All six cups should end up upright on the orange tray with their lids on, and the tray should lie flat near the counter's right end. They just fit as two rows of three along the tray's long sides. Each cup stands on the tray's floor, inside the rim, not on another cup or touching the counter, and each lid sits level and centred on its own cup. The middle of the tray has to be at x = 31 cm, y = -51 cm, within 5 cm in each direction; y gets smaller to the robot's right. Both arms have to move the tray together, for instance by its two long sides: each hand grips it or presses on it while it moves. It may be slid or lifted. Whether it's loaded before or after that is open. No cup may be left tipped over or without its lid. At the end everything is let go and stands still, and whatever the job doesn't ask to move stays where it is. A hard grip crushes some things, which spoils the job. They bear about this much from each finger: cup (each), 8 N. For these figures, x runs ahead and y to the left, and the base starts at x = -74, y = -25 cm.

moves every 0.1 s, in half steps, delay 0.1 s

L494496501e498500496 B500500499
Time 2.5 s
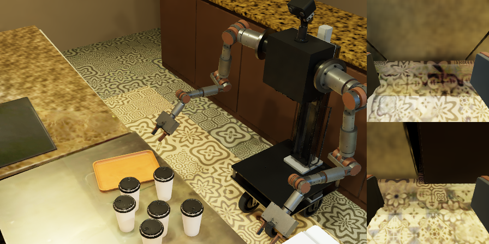C534 R463868755438568461446500584072e571821829 L592865559439567457444502583072e703820629 E500532

R497500508 L476484503502506501500e488498485
R497500508 L451470513504512505500e478498471
R498500503 L431452521506516506500e467494459
L415438530504522505500e456490447
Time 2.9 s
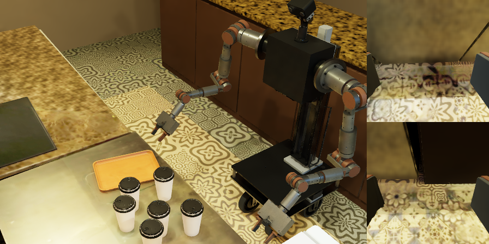C534 R463868755438568461446500584072e571821829 L585861561436567462449499586072e700820625 E500532

R498500503 L402422538503528507500e450484435
L399412551504536505500e442478428
L403402563504540505500e437468422
L411392573502544504500e436460416
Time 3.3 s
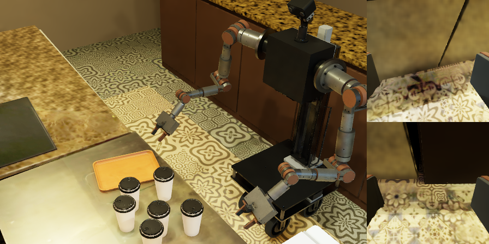C534 R463868755438568461446500584072e571821829 L564845572427566482471494595072e688815611 E500532

L424390582499548502500e432450414
L440390587496552499500e435440414
L462392590492554497500e437430415
L485398588489554495500e442422418
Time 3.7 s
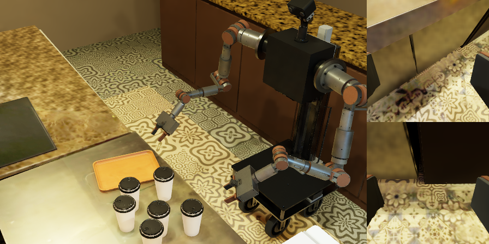C534 R463868755438568461446500584072e571821829 L549823592426566510509495599072e674804593 E500532

L507408584487556491500e447416421
L525416574488554489500e454412428
L542426564486552488500e464412435
L555436551483550489500e474412442
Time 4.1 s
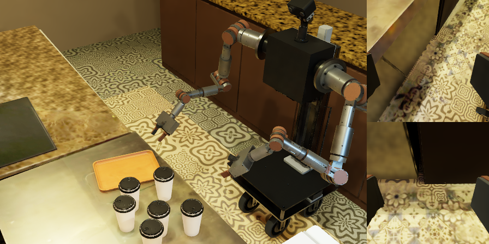C534 R463868755438568461446500584072e571821829 L554803612444575535554501584072e663784575 E500532

L563444539486546488500e482416447
L568454528489540488500e489420455
L564460519488534489500e494430462
L560468511489530491500e496438471
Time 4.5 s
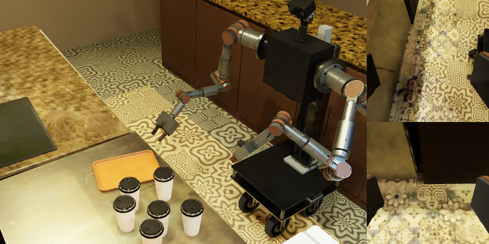C534 R463868755438568461447500584072e571821829 L566794619462582542575501566072e659769566 E500532

L550474507493524493500e498450477
L538480504494516494500e500464486
L522488500496510495500e498478492
L507494500e499492497
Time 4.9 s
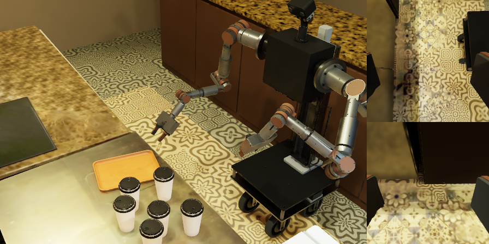C534 R463868755438568461447500584072e571821829 L576789621473586543585500553072e659760562 E500532

L502496501
hold
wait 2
R511498476498496499500e499500490
R540488407494484494500e498502463
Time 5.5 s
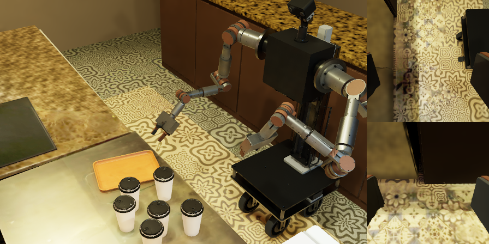C534 R463868754439568460446500584072e571821825 L576789621475587543585499552072e659759562 E500532

R582468319488470489500e494502426
R621434249482456491500e492498396
R659392209480444494500e489488375
R596424329487466498500e493490423
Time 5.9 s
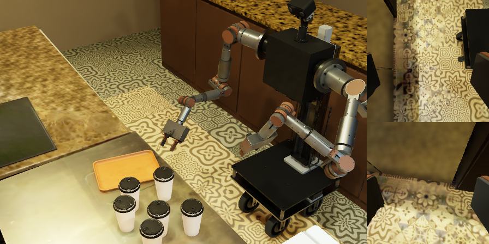C534 R489855704461567437422513562072e570820809 L576789621475587543585499552072e658759561 E500532

R615400334486462503500e494484419
R702340267484436506500e492468379
R628382350487460506500e494476419
R630380380486462510500e495472427
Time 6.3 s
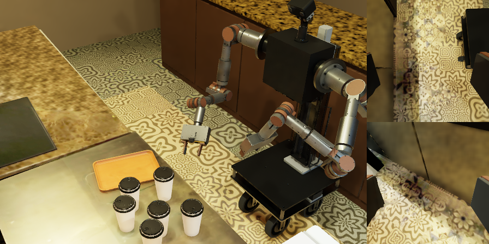C534 R516833671481560422407515535072e568815790 L577789621475587543585499552072e658759561 E500532

R704338357486442517500e496456401
R705324375484442521500e497448400
R658368425487456520500e498458427
R592422463491476513500e499474458
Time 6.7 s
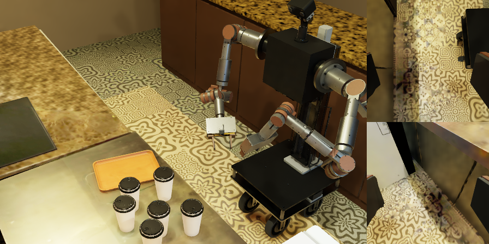C534 R554803646505551414400505497072e567808774 L577789620475587543585499552072e659759561 E500532

R533474486497492505500e498490484
R504496498
hold
hold
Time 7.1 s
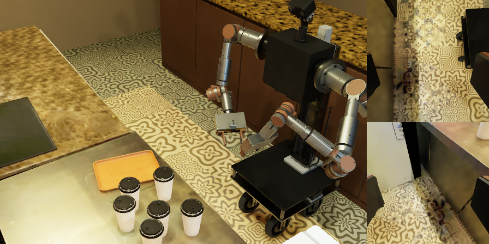C534 R563796643510549413401501489072e567805769 L577789620475587543585499552072e659759561 E500532

hold
B504497498
B508495496
B512493494
B515491493
B517490493
B517490493
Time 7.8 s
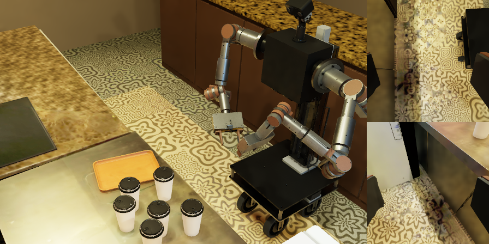C534 R558796644509549413400500490072e564805770 L572789621475587543586499551072e653759561 E500532

B517490493
B517490493
B517490493
B517489493
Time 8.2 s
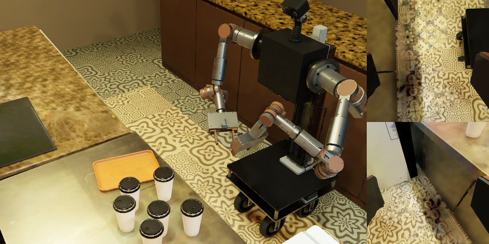C534 R551796645507549413400500492072e559805771 L565789622476587543587499550072e646759561 E500532

B516489493
B516489493
B516490493
B517490493
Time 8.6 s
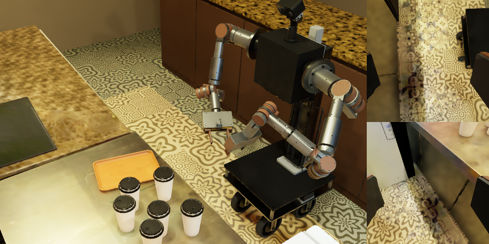C534 R545796646506549413400500493072e555805772 L558789623476587544587499549072e638759561 E500532

B517490493
B517490493
B517490493
B517490493
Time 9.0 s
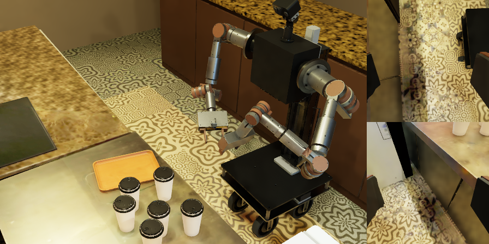C534 R539796648505549413400500494072e550805773 L552789624477587544588499548072e631759561 E500532

B516490493
B516490493
B516490493
B517490493
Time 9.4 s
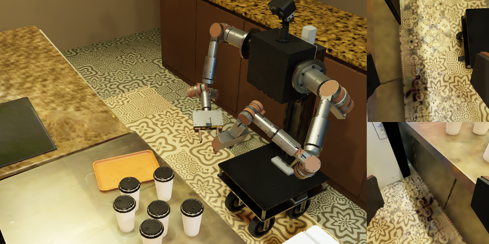C534 R533796649504549413400500496072e546805774 L545789626477587544588499547072e624759561 E500532

B517490493
B517490493
B517490493
B517490493
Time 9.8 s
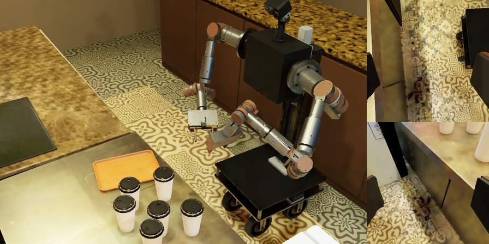C534 R527796650503549413400500497072e542805775 L540789627478587544589499546072e617759562 E500532

B517489493
B516489492
B516489493
B516490493
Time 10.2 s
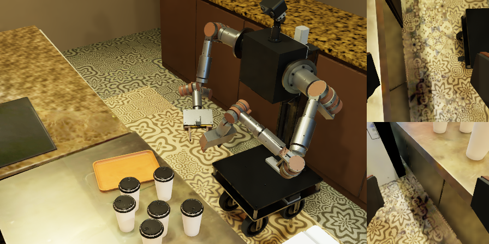C534 R521796652502549413400500498072e537805777 L533789628478587545590499544072e610759562 E500532

B517490493
B517490493
B517490493
B517490493
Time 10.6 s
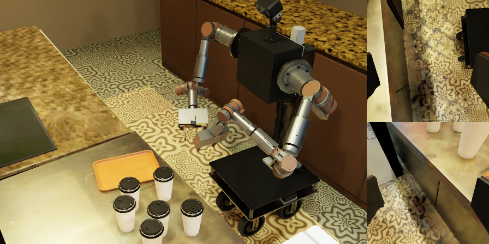C534 R514796654501549413400500500072e532805779 L526789630479587545590499543072e601759563 E500532

B517490493
B517490493
B517490493
B516490493
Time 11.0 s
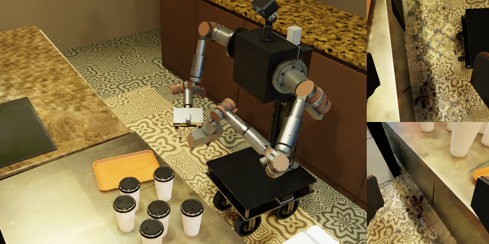C534 R509796655500549413400500501072e528805780 L520789631480587545591499542072e595759563 E500532

B516490493
B516490492
B517490492
B517490493
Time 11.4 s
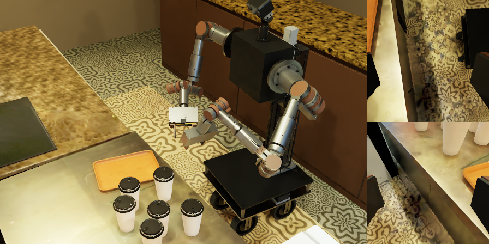C534 R503796657498549413400500502072e524805781 L514789633480587546591499541072e588759564 E500532

B517490493
B517490493
B517490493
B517490493
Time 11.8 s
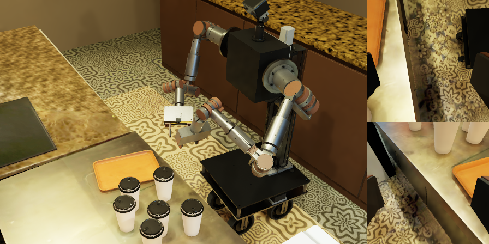C534 R496796659497549413400500504072e519805783 L507789635481587546592499540072e580759565 E500532

B517490493
B517490493
B516490493
B516490493
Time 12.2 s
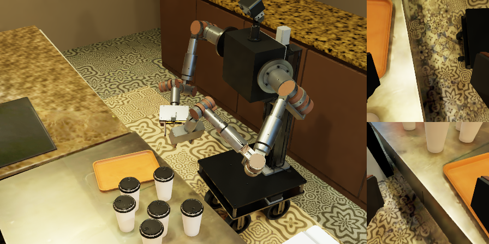C534 R490796661496549413400500505072e514805785 L500789637482587546592499538072e572759566 E500532

B516490493
B517490493
B517490493
B517490493
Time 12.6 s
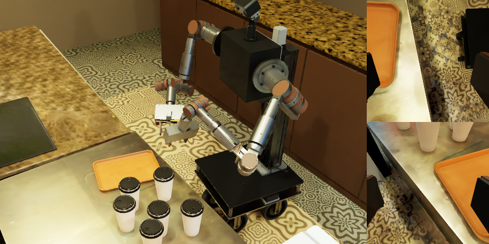C534 R484796664495549413400500506072e510805787 L494789639482587546593499537072e565759567 E500532

B517490493
B517490493
B517490493
B517490493
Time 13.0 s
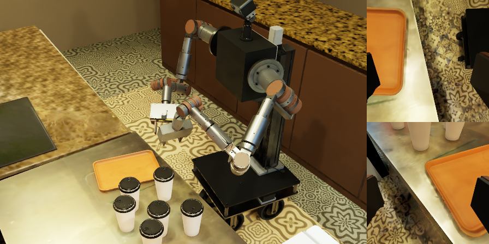C534 R478796666494549413400500508072e505805788 L487789641483587547593499536072e557759568 E500532

B517490492
B517490493
B517490493
B512492495
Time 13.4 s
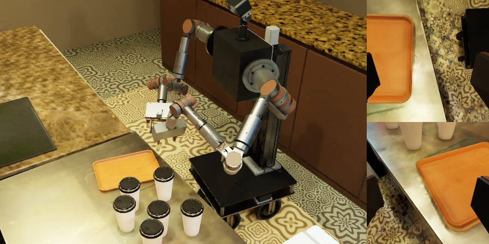C534 R472796668493549413400500509072e502805790 L482789643483587547594499535072e551759569 E500532

B508494497
B504497498
hold
hold
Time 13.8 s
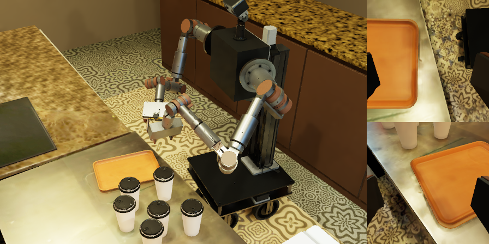C534 R469796669492549413400500510072e499805791 L478789644484587547594499534072e547760570 E500532

hold
L487540501502500501500e507518503
L463634500e517554511
L465708495e527578519
L489678491e526564517
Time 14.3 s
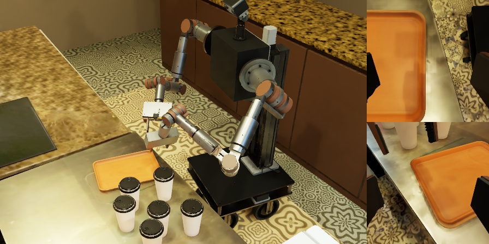C534 R469796669492549413400500510072e499805791 L473807644482586548594501534072e549765571 E500532

L504578495e512526507
L503514499
hold
hold
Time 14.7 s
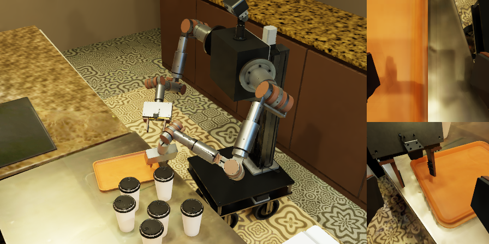C534 R469796669492549413400500510072e499805791 L473824643484586548594499533072e552772573 E500532

hold
R499506497502498501500e496496494
R496520488508492501500e487490488
R491538479514486503500e479480478
R487550473516482504500e472474474
R487556473518478503500e467468469
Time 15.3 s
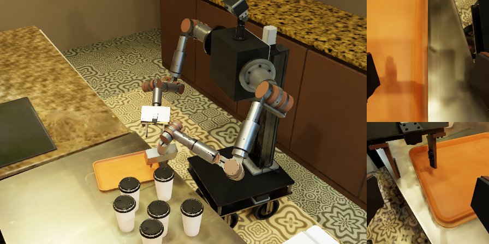C534 R467805666498557418400497500072e495801788 L473824643484586548594499533072e552772573 E500532

R489556474518476503500e464462466
R490554477517474500500e464458466
R494548483513474499500e466456467
R497536486512476498500e470460473
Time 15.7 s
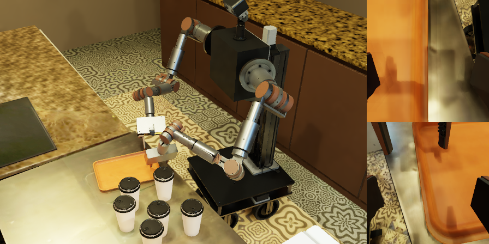C534 R465818661513567427402497479072e488793781 L473824643484586548594499533072e552772573 E500532

R501530492510480497500e474462474
R502518494505486498500e481472482
R501510496503492499500e489484489
Re496492494
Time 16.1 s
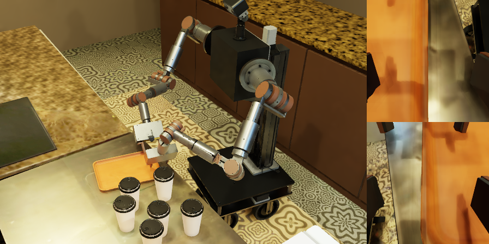C534 R466823660522571433405500468072e484787777 L473824643484586548594499533072e552772573 E500532

hold
hold
hold
hold
R500502500500498500460 L500502500498502499460
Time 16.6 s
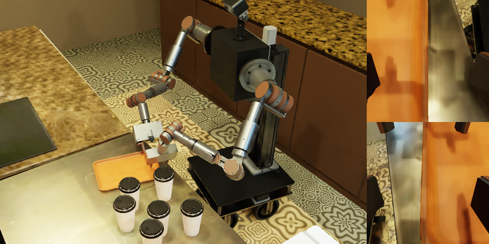C534 R466823660523571433405500468072e483787777 L473824643484586548594499533072e552772573 E500532

R500504500500498500460 L500504500497502501460
R500504500500500500460 L499506502499500502460
R500502500500500500470e483498510 L500506500500500500470
R498504499500500500488e478496513 L501504498500500500488
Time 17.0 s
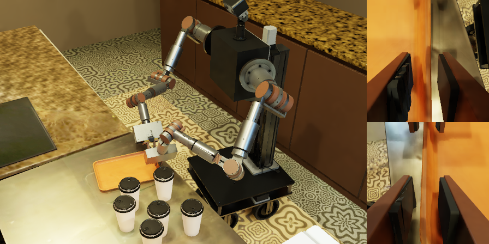C534 R467823660524570433406500467013e483786777 L472824643483587547594500533013e552772573 E500532

R495506502 L500504500
R497504501 L500504500
L500504500
R500504500 L500506500
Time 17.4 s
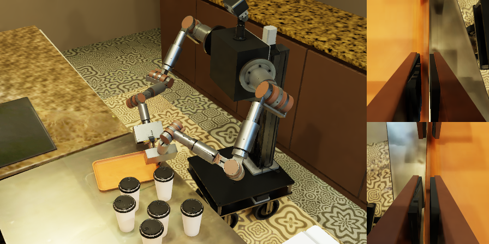C534 R466823659524570433406500467005e481786778 L472824643483586547594501533006e552772573 E500532

R500504500e484496508 L500506500498502499506
R499504502e479494509 L501506498
R497504503
hold
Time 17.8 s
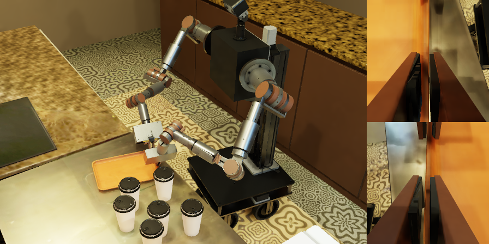C534 R466823659524570432406500467005e478785779 L471824643483586547594501533006e552772573 E500532

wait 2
R497500503 L499500504501500498500
R494496509500498500500 L496496509
R488496514500496500500 L491496516499496497500
R482498518500494500500 L487498521
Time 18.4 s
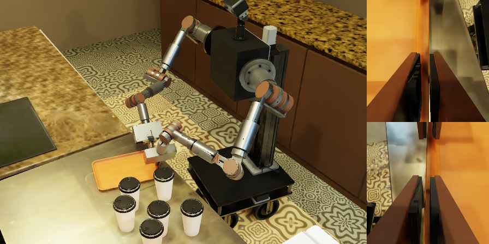C534 R465823661525570433406500465005e477785780 L471824645483587547594500534006e550772574 E500532

R481500520 L485500522500496500500
R481500520500496500500e474496517 L485500520500496500500
R483502521502494501500e472494517 L487500521500496500500
R478502521 L487502523500496500500
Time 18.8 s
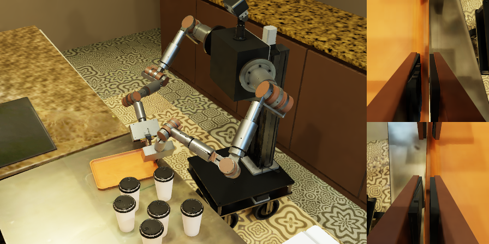C534 R462823664527570434407500462005e473785783 L468824649482587547593499537006e547773577 E500532

R479500520500496500500 L487502521500496500500
R481502520500494500500 L485500522500496500500
R482502519500496500500 L485500522498496499500
R482502518500496500500 L487502521498496499500
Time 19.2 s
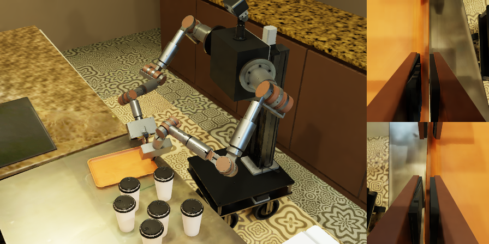C534 R458823669529570435409500459005e470784785 L464824654480587546591500541006e544774581 E500532

R481500520500494500500 L487502521500496500500
R481500520 L485500522500496500500
R479502520500496500500 L485500522500496500500
R481502520 L487502523500496500500
